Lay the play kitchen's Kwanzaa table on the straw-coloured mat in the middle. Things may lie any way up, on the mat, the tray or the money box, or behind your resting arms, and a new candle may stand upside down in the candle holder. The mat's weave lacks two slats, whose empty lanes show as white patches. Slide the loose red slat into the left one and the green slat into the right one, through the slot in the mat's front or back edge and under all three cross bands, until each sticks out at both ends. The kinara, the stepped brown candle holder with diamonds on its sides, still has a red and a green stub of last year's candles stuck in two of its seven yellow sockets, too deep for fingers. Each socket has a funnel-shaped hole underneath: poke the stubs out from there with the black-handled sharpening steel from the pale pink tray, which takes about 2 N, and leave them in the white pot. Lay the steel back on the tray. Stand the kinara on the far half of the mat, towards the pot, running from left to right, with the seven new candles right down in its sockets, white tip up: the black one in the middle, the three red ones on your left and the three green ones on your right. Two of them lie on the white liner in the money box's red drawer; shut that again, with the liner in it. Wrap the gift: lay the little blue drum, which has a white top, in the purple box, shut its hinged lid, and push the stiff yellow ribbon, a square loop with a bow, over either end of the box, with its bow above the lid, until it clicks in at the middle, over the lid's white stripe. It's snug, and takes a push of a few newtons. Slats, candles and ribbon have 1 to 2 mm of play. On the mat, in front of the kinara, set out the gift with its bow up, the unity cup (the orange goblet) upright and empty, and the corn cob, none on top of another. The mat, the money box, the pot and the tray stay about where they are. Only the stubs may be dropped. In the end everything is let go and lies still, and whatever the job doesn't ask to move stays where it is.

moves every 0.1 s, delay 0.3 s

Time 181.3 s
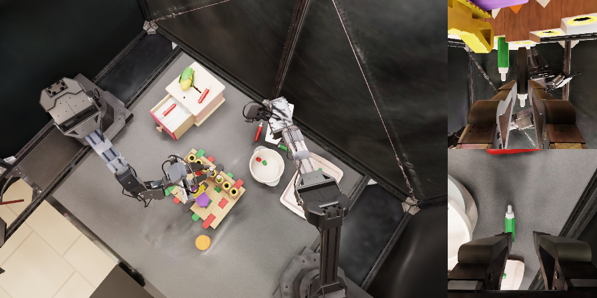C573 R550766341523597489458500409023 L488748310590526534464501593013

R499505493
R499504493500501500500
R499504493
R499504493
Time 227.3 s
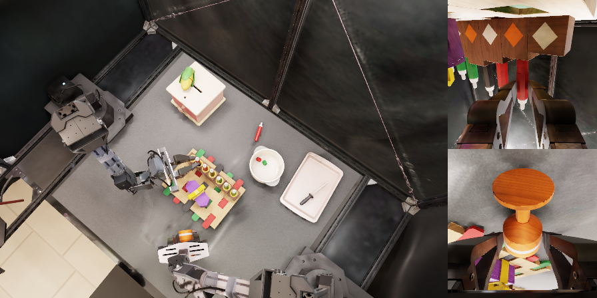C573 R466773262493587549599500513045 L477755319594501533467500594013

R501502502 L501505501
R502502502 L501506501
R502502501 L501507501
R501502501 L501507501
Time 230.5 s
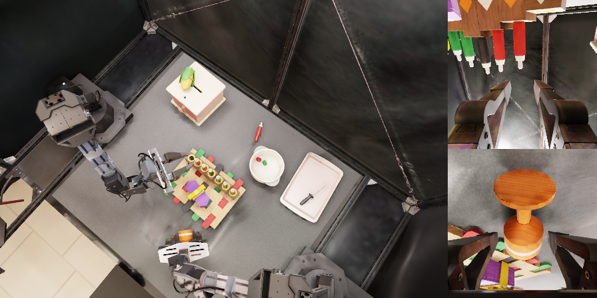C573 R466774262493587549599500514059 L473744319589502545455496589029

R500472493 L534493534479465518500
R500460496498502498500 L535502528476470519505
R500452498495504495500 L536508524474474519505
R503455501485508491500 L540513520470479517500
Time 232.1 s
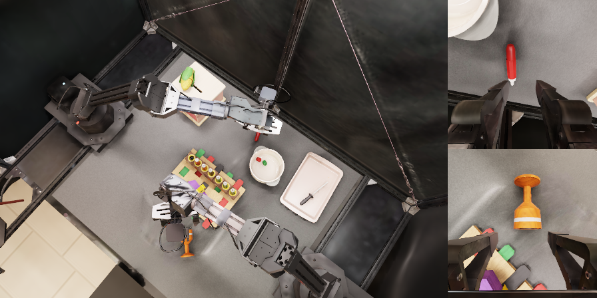C573 R467761266508589454599497512059 L526767352504596527405495530033

R498502496 L508487500499501496500
R499501497 L508487501500501496500
R499501497 L508486501500501496500
R499501498 L507489501500500497500
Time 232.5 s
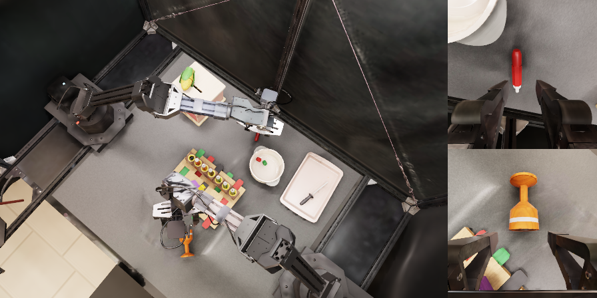C573 R466764265506587451599500512059 L528769351504597525405496530033

R499501498 L504491501
L502495501
L501498501
L501498501
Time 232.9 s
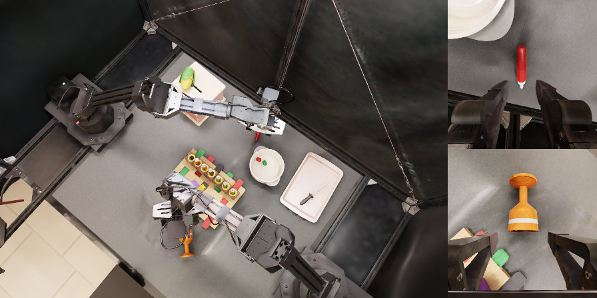C573 R466764265506586450599500512059 L530767351507597524405499531033

L500498500
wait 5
L500502500
L501505502
L500508502
L500510502
L499513503
L498513503
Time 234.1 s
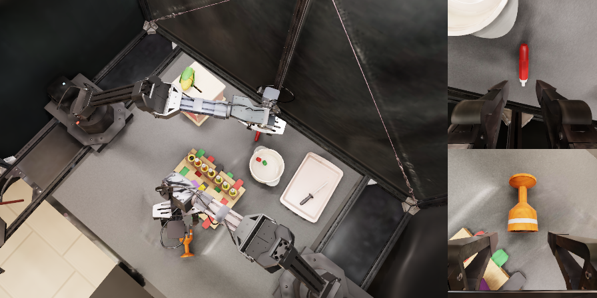C573 R466764265506586450599500513059 L530766351508597525405500531033

L497516503
L497518503
L497519504
L496521504
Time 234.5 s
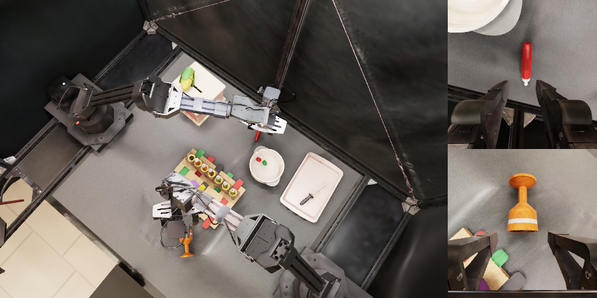C573 R466764265506586450599500513059 L531767352510597524405502531033

L496521504
L496521504
L496518503
L496518502
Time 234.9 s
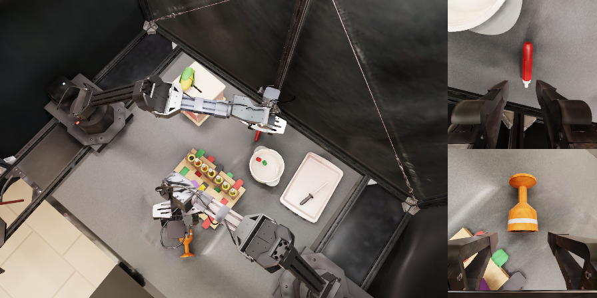C573 R466764265506586450599500513059 L532770353510597524405502531033

L496519502
L496518502
L496518503
L495518502
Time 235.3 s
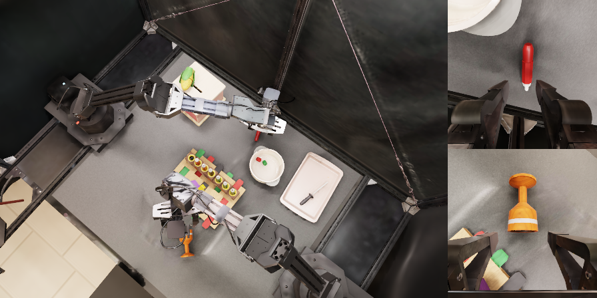C573 R466764265506586450599500513059 L532771353510597524405502531033

L495518502
L495518501500500502500
L495516501
L495514501
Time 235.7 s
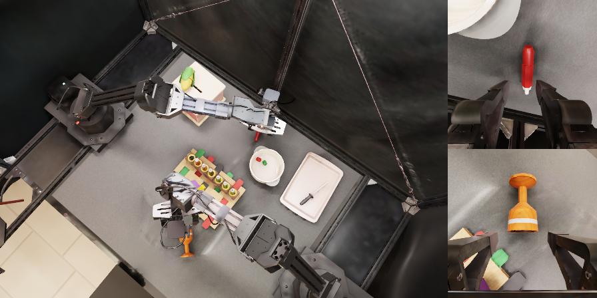C573 R466764265506586450599500513059 L532774353510597524405502532033

L496510501
L495511502
L496510502
L496510502
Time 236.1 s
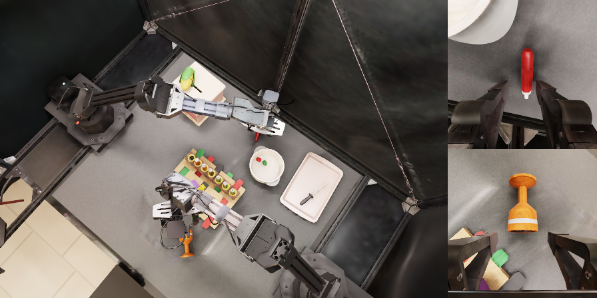C573 R466764265506586450599500513059 L532775353510597524405502532033

L496508501
L497507500
L498504500
L500500500
hold
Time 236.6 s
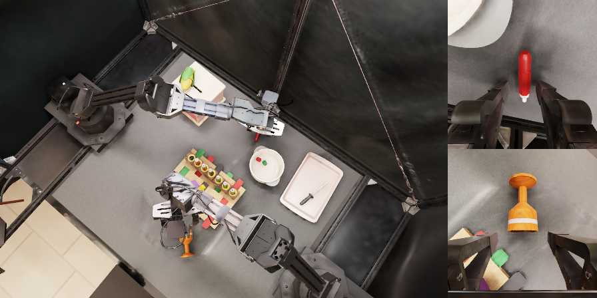C573 R466764265506586450599500513059 L531777354509597524405501532033

L500499500
hold
hold
R500502498
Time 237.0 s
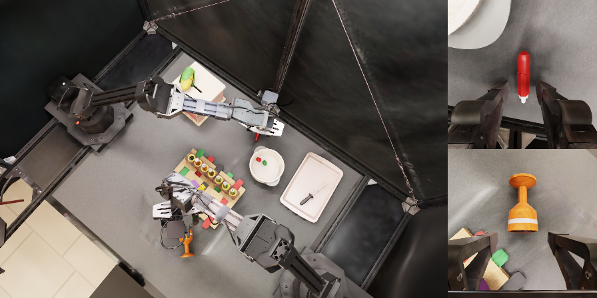C573 R466764265506586450599500513059 L531777354508597524405500532033

R500505496
R501513491
R503520486
R502521484
R503521485500499500500
R503517489
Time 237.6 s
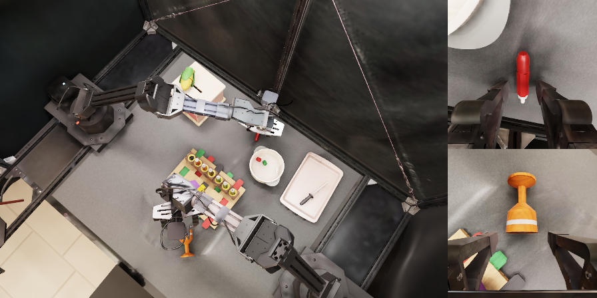C573 R465766264506586450599501512059 L531777354508597524405500531033

R503512492
R502507495
R502504497
R502503497
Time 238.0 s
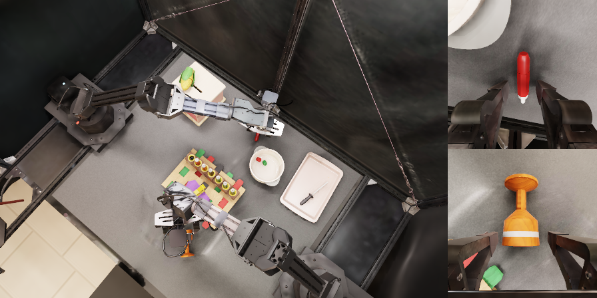C573 R466772260506587451599501513059 L531777354508597524405500531033

R502503497
R502503497
R502503497
R502502499
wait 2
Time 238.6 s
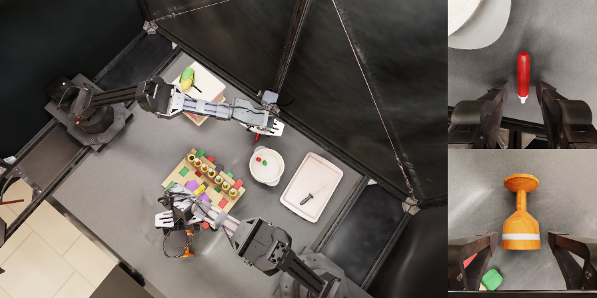C573 R466773259506587451599501513059 L531777354508597524405500531033

hold
hold
R500500499500500499460 L500500500500500499466
R500500500500500499460 L500500500500500499466
R500499500500500500460 L500499500500500500480
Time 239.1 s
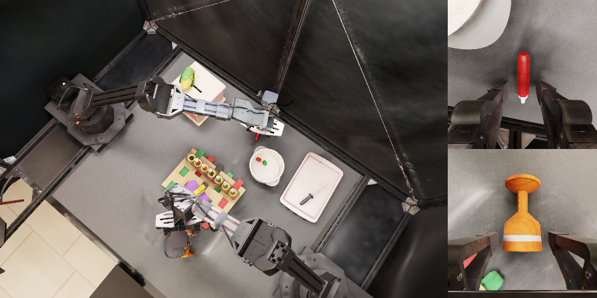C573 R466774259506587450599501513059 L531777354508597524405500531033

R499499500500500500460 L498500501500500501487
R500500500500500500460 L498500501500500501487
R500499501500500500460 L498500500500500500487
R499496501 L499497500
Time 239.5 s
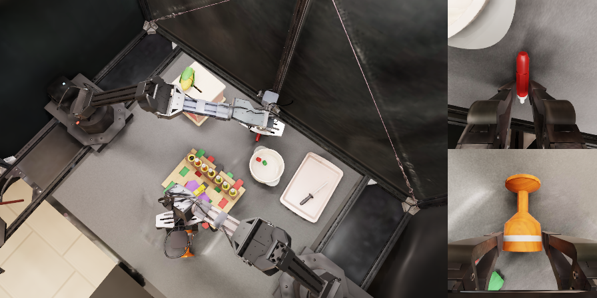C573 R466774259506586450599500514044 L531777354509597524405501532013

R499493501 L499494501
R501482501501501498490 L496484499500497500490
R503472502503501496490 L494475498500494500490
R510463505509504489490 L484468494498484500490
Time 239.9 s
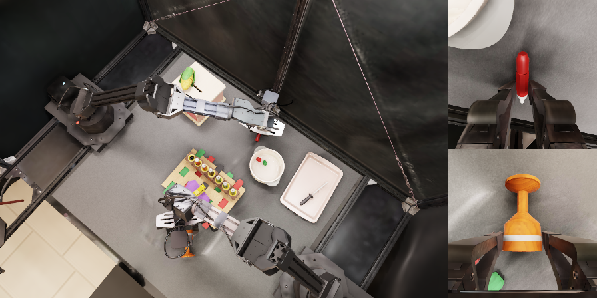C573 R467773258507586449599500514044 L531777354509597524405501532013

R518459509514507482490 L477465489497476499490
R526464513521510475490 L465471485498467499490
R531471516526512471490 L457478481499462499490
R530475520531513472490 L453489478500463500490
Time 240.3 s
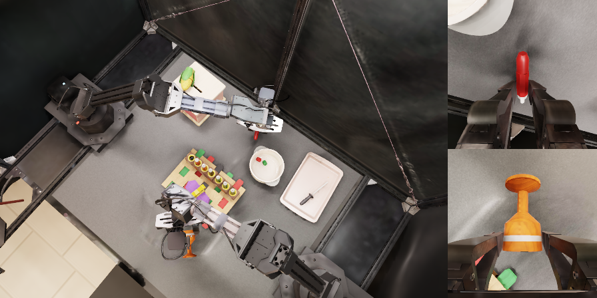C573 R470767259516587453599487509044 L528771354504597524402500518013

R528476522533514473490 L453497478500466501490
R525476524536514477490 L463508484500475501490
R522475525538514479490 L473515488501483501490
R519474524540514483490 L484516491500492501490
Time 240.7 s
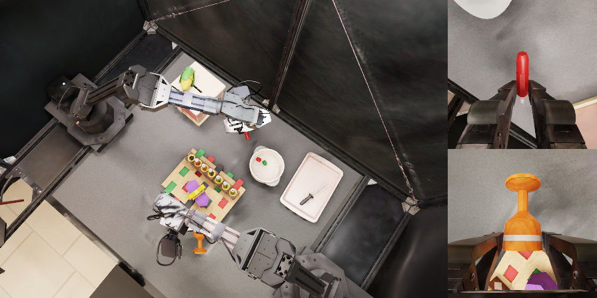C573 R482759264546586479584450479044 L512765350493597523407501464013

R516473524541513485490 L491514492
R513474523542512488490 L496507492
R511475521543511489490 L497503493
R508483519542509492490 L496503493
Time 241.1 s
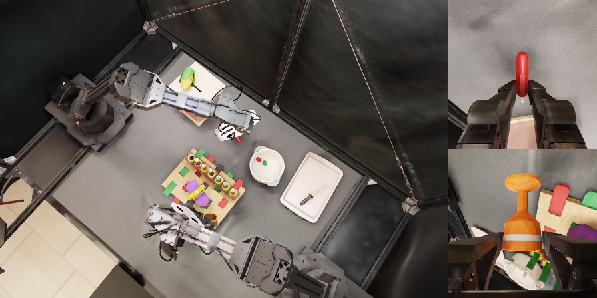C573 R489753271563578504566449444044 L506770349489597522413501450013

R506493516540507493490 L496503493
R504508512530504496490 L496502493
R503518509521502497490 L496502493
R502519506511500498490 L497502494
